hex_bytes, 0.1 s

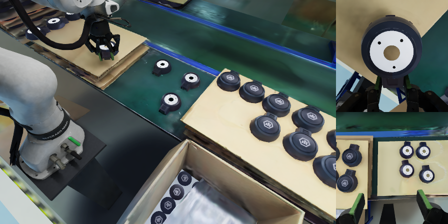R 638 235 35, 29 87 40, 83 -2 -55, 91. L -247 478 632, -2 100 0, 99 2 16, 42. Camera 626, 2 81 59, 100 -2 0

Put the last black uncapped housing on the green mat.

80080080080080080000077490583D7FA7FD9F3F90
